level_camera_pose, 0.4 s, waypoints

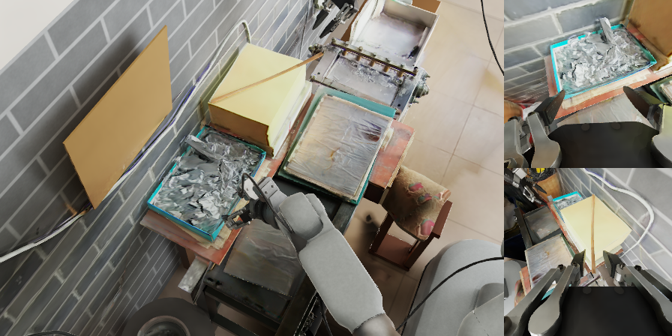R 183 1005 1028, -58 74 -33, -50 0 87, 35. L -34 1178 594, -45 77 45, 71 1 70, 100. Camera 1301, 0 86 51, 100 0 0
R546751507442574467450500587035 L491795399455577545571501570100

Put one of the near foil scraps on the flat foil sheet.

R546751507442574467450500587036 L482797403458582540572503570100
